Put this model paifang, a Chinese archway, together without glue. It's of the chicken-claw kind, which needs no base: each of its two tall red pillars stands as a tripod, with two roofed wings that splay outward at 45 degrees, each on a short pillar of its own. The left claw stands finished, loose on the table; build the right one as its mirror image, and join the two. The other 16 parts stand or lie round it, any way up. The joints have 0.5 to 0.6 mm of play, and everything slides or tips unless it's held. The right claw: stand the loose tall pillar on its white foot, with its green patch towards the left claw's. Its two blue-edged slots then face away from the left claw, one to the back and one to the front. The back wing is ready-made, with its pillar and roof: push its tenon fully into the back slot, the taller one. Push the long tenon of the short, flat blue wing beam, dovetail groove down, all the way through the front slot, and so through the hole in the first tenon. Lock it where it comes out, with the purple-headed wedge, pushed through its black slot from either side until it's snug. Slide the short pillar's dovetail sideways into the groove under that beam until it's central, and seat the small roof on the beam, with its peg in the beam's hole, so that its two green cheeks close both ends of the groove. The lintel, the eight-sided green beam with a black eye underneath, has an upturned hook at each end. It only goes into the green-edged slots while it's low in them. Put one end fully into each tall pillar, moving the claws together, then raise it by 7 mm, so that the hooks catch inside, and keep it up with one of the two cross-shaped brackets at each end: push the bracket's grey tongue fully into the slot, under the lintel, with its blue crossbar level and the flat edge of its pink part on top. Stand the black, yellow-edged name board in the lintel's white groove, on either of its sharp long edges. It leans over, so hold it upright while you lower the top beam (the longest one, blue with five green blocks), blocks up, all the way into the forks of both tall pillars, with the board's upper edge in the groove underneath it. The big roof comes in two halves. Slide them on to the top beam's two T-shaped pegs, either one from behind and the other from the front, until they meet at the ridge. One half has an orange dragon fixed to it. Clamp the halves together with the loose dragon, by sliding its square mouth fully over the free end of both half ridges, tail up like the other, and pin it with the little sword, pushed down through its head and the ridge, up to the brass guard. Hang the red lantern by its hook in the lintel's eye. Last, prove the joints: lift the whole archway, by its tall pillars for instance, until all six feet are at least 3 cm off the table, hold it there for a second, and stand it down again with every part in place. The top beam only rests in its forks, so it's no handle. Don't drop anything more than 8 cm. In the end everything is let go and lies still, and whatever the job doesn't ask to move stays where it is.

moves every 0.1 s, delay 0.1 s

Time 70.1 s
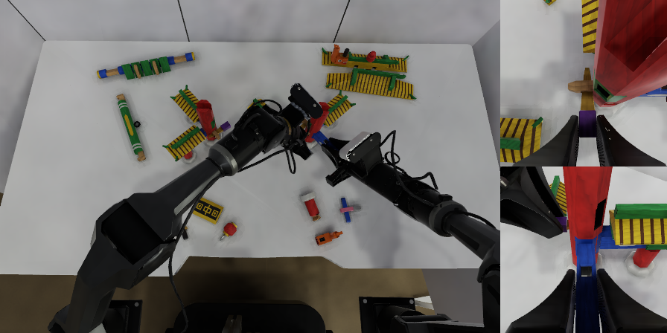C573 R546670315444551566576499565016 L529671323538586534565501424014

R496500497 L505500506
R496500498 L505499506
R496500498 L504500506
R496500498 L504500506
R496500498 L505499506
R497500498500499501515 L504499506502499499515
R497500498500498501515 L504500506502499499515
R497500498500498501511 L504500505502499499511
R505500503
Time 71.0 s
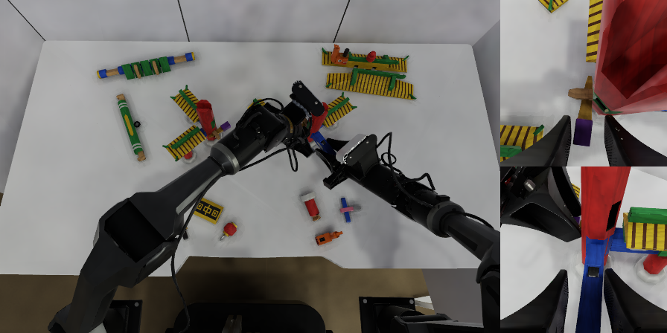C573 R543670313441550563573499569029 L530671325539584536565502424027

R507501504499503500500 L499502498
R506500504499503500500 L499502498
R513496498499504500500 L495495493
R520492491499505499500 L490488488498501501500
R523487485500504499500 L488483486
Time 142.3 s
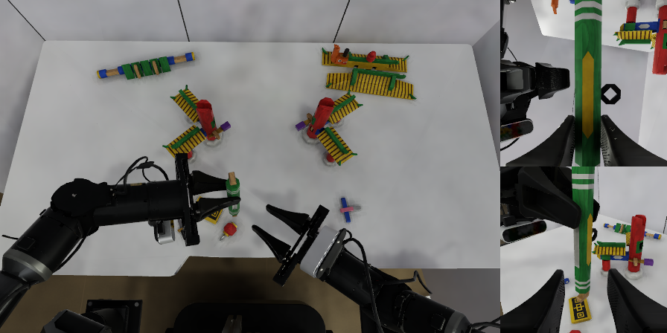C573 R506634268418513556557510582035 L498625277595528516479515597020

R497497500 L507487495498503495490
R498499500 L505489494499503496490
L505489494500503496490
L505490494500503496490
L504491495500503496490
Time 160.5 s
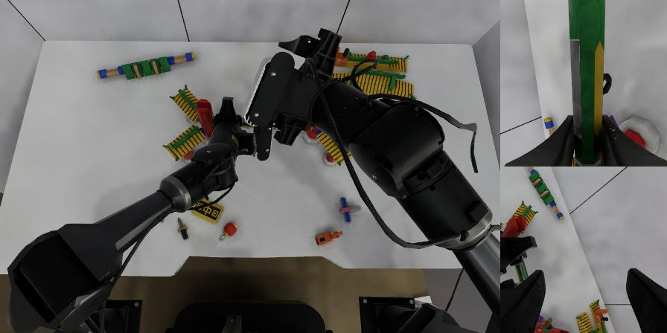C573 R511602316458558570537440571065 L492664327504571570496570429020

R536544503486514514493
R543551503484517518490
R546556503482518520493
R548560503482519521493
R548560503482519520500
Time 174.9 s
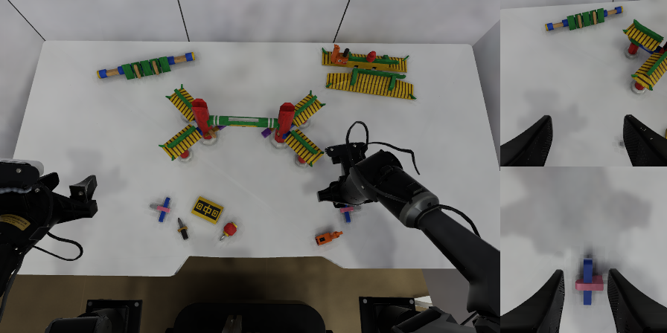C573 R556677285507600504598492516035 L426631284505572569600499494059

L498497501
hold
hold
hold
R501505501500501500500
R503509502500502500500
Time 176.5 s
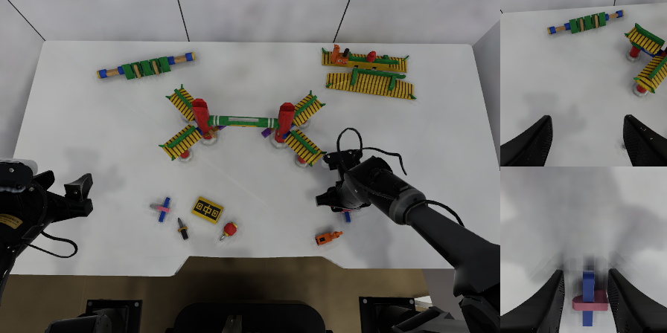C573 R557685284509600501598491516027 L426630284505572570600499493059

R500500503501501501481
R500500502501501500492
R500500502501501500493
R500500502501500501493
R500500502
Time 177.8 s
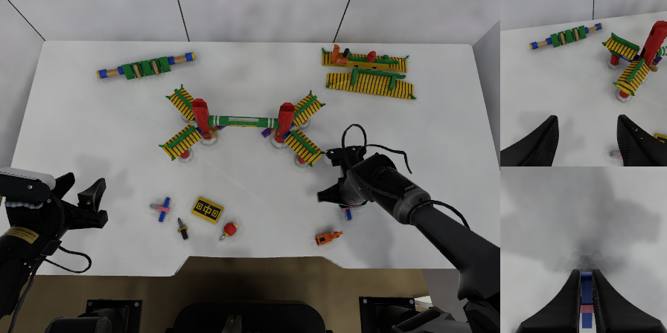C573 R556680286506600504599493509008 L438632282519558579597500477045

R448451503506528518493 L567509494525526494492
R445447503507531519493 L568509493522525495488
R445446503506532520493 L566508493519522496492
R446446503506532520493 L565510494515519499490
R447445502506532520493 L565511493514517502493
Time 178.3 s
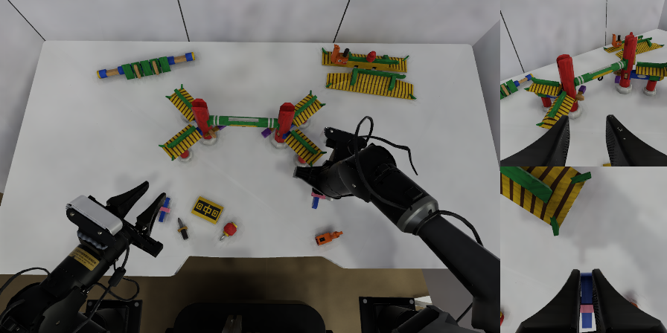C573 R535662290487598516593518468008 L467634279554531578581505442026

R452450501506529518493 L565513493515512506500
R456454500505526516493 L566514493516508508500
R468464500504520512493 L560513494518504511500
R476470500503515509493 L554509496519501510500
R487482499501508505493 L541504498517499508500
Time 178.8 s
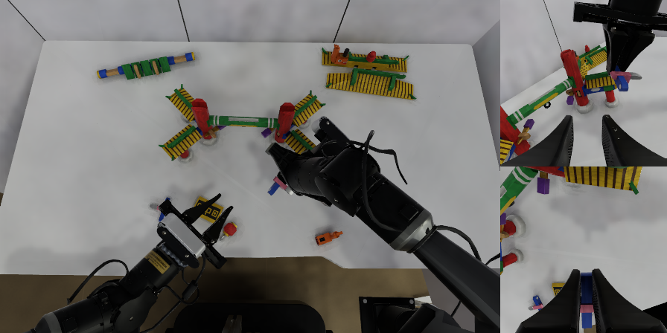C573 R517646291476592530571538441008 L496641275563524574569528433023

R494490498500504502493 L531501499514497505500
R498495497 L517501500509498503500
R499497497 L507500501505498502500
R499496498
R499496498
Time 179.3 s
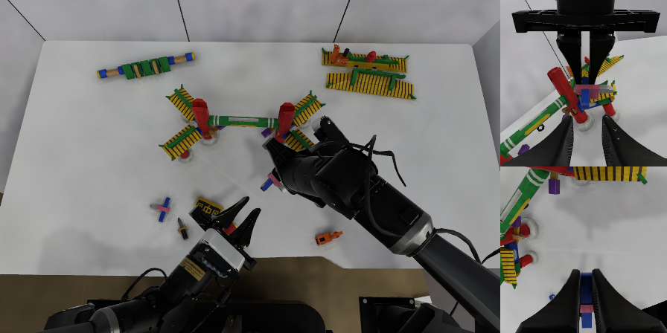C573 R516644291475592532567540438008 L503641275560518578568538438023

R499498498
R499499498
hold
hold
hold
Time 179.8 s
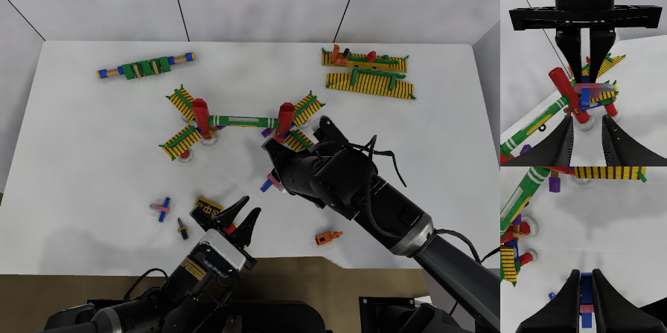C573 R516644291475592531568539438009 L503641275560518578569539439023

hold
hold
L503500505
L507499511501500499500
L510499515
L510501515
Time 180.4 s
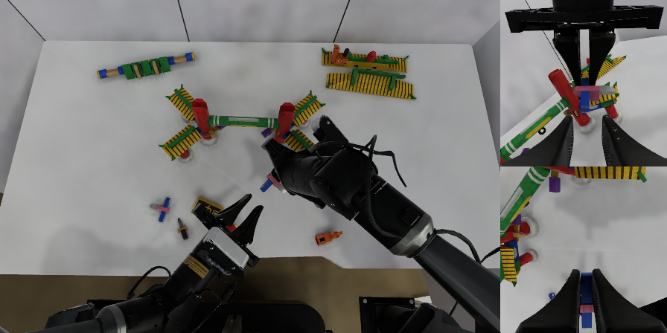C573 R516644291475592531568539438009 L505641278560516579569540439023

L510502514
L510503513
L509504511
L508504509
L505504506
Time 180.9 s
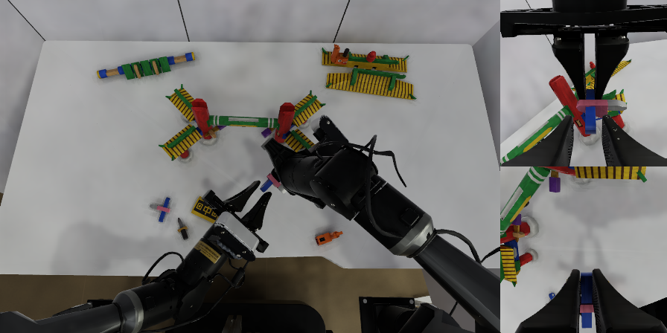C573 R516644291475592531568539438009 L509641283559515579570540440023

L503503503
L502503501
L501503501
L501503501498501500477
L500503501498501500477
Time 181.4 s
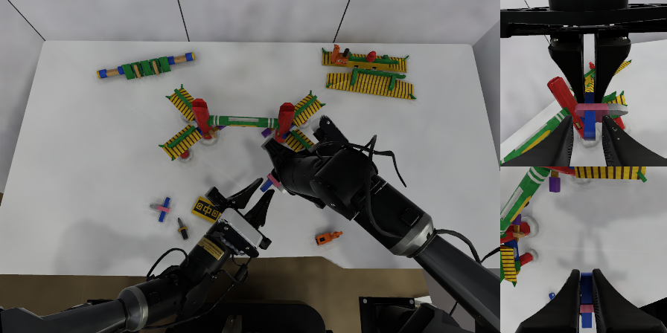C573 R516644291475592531568540438009 L510642284560515579569540440009

L500503500499501500491
L500502500499500500492
L500502500499500500492
L500502500499500500492
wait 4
R500500500501500501515
R500500500501500501515
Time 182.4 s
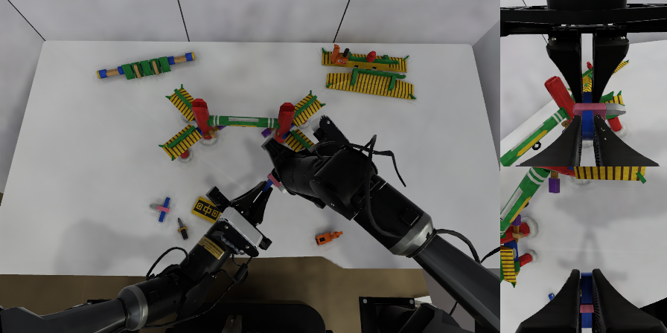C573 R516644291476592531568539438010 L510642284560516578569539439008

R500500500500500501510
L499498501
L499497501
L499497501
R502492496 L499497500
R504484494500500499500 L499497500
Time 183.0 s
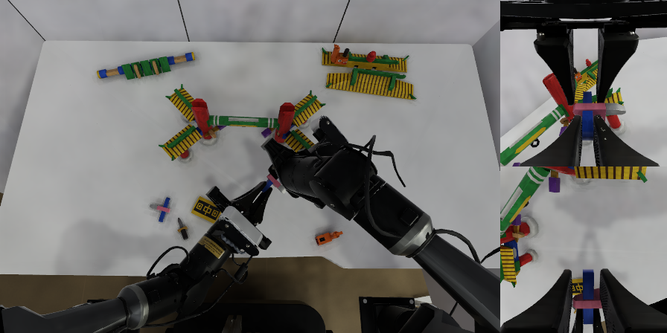C573 R516644291475592532568540438022 L510643284560517578569539438009

R506478492 L499497500
R507474491 L499498500
R507483506503494494514 L499504505499495496492
R508493520506489488514 L499510510498490493492
R508502535509481480520 L497521517494482488492
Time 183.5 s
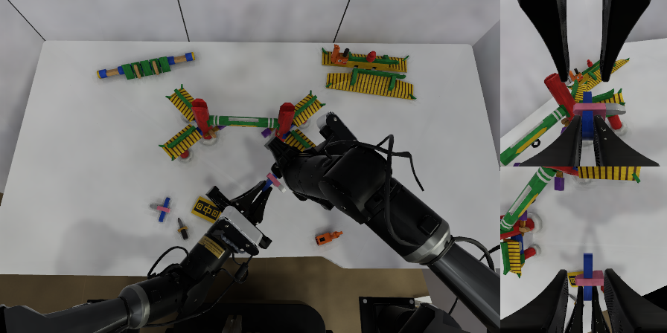C573 R517636290476591533572539443035 L510644285558516580572537441009

R509509545511478474514 L496528522492476485492
R510510549512476472519 L494534526490470481492
R511509550513475472514 L493538529489467479492
R510507545512477474507 L492537527490468479492
R509506541511479477500 L491534524490471481492
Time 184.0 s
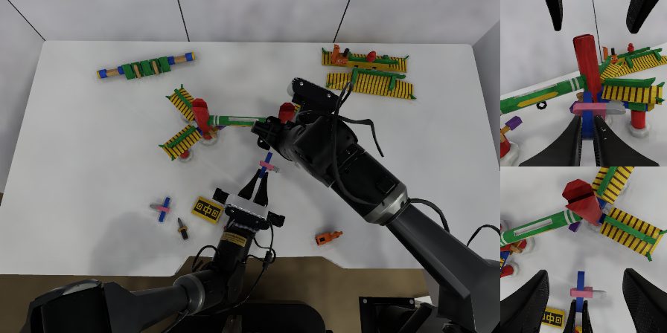C573 R519639306492591541595520474061 L508657295529517594594513469009

R507504534508484482500 L493527518493478486492
R506502528507487486500 L494521514495482489492
R504500519505493491500 L495512516498489494492
R503499512503497495500 L497505519500494497492
R502499508502499498500 L498501522
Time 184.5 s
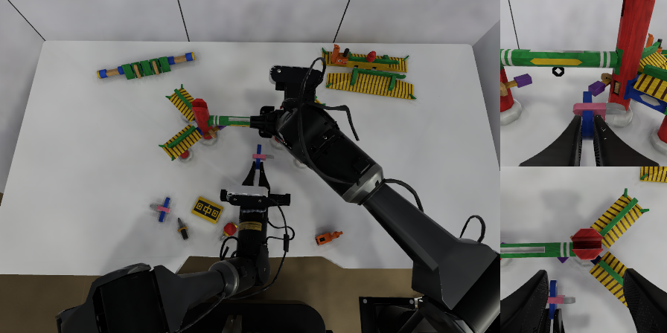C573 R520641316501588548600502495062 L506666303507523597600495494009

R502499506 L501500523
R502500506 L503500523
R503500505 L505502522
R502499505 L506503522499502502492
R501499503 L506503522499502502492
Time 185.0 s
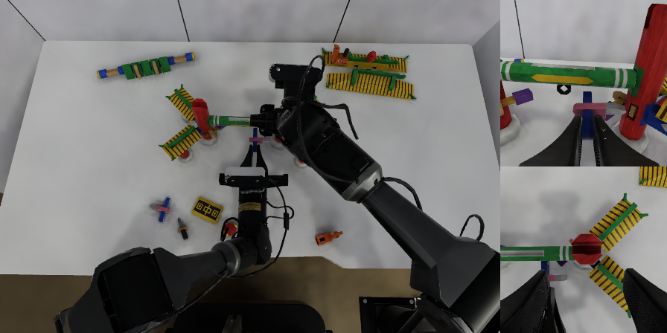C573 R521641318501587549600501496062 L504666313503521598600493498009

L506503522499503502492
L506503522499503502492
L506503514499503502492
L505504507
L505503502
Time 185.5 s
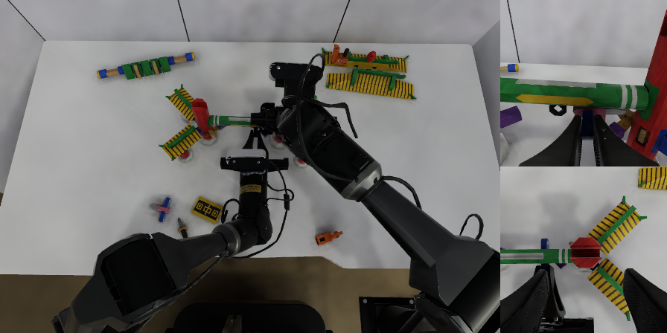C573 R521641318502587550600501496062 L505666321503521598600493498009

L505503500
L505503500
L505503500
L504503500
L502502500
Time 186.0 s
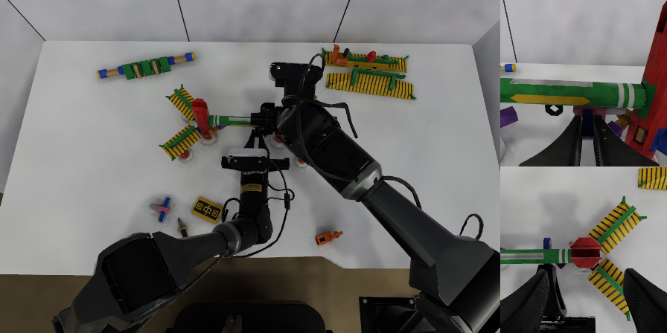C573 R521641318502587550600501496062 L506666321505522597600494496009

hold
hold
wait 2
R500509505 L501498499
R500518510500501499500 L502497499
R501526514 L503496499500501497492
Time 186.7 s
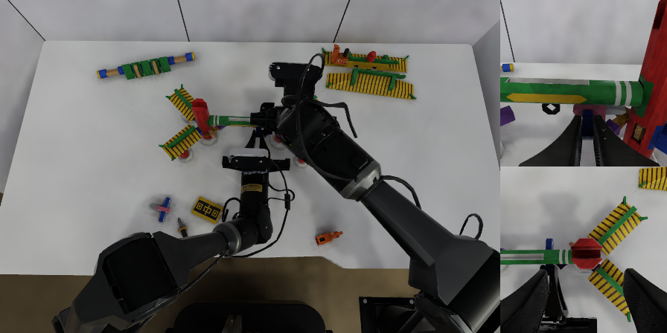C573 R520642320501587550600501496062 L506666321505522597600495496009

R502530515 L502496499500501494492
R502531515 L502496499499500492492
R502530516 L501495499499500490492
R502523512 L501494499500500490492
R502517508 L500493499500500490492
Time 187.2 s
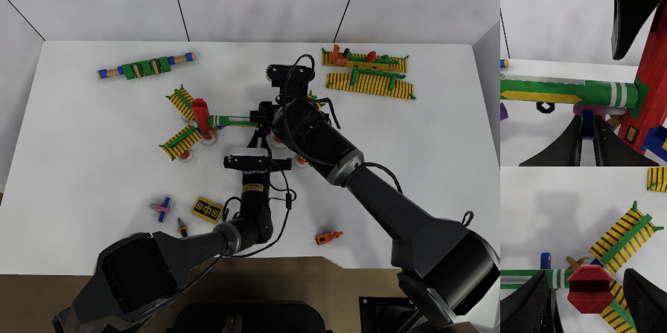C573 R521654326503587550600499496062 L507666321508522597599487495009

R502510503 L499494499500500493492
R501506501 L498496499500500496492
R502504500 L498496499
R502504499 L498495499
R502503499500501500460 L498495499
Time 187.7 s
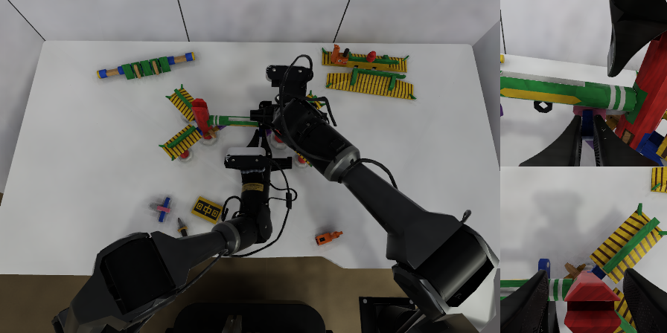C573 R521656327502587550600500496062 L508666321509522597598482495009

R501503499500501500460 L498496499
R501502499500501500460 L498497499
R500501499500501501471
R500501499500500501471
R500501499500500500471
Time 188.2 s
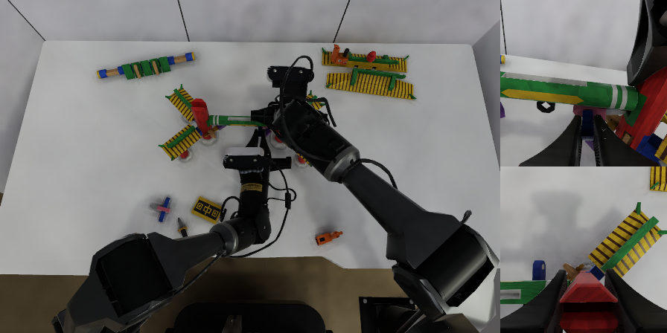C573 R521656327503586550600500495030 L507665321509522597598481495009

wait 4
L501500500
L503500499
L503500499
L503500499
L505500499
L506500499
L507500499500500501492
L507499500500499503492
R499501500 L505498500500499507492
